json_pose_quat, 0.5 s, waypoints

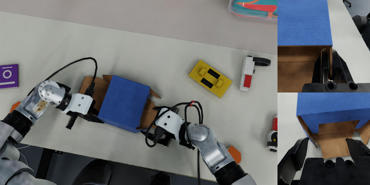R 256 -19 34, 11 80 -59, 99 -15 -2, 68. L 220 116 32, -10 -83 -54, -100 7 7, 3. Camera 115 -26 899, 24 7 -97, 28 -96 0
{"right": {"position": [0.256, -0.019, 0.034], "rotation": [0.304, -0.678, -0.579, -0.337], "gripper": 0.068}, "left": {"position": [0.220, 0.116, 0.032], "rotation": [0.369, 0.610, -0.633, 0.303], "gripper": 0.003}}

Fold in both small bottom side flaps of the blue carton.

{"right": {"position": [0.264, 0.004, 0.031], "rotation": [0.297, -0.680, -0.581, -0.334]}, "left": {"position": [0.220, 0.116, 0.033], "rotation": [0.369, 0.608, -0.634, 0.303], "gripper": 0.001}}
